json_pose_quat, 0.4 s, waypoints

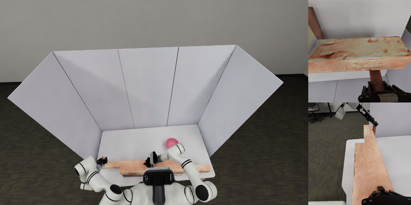R 281 93 157, 1 72 -70, 100 -2 0, 0. L 340 470 183, 74 -2 -67, 3 100 1, 30. Camera -77 34 1421, 66 -4 -75, -5 -100 1
{"right": {"position": [0.281, 0.093, 0.157], "rotation": [0.273, -0.658, -0.644, -0.278], "gripper": 0.000}, "left": {"position": [0.340, 0.470, 0.183], "rotation": [0.407, 0.014, 0.913, -0.003], "gripper": 0.030}}

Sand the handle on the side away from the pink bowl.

{"right": {"position": [0.280, 0.091, 0.154], "rotation": [0.269, -0.661, -0.645, -0.274]}, "left": {"position": [0.341, 0.443, 0.184], "gripper": 0.000}}
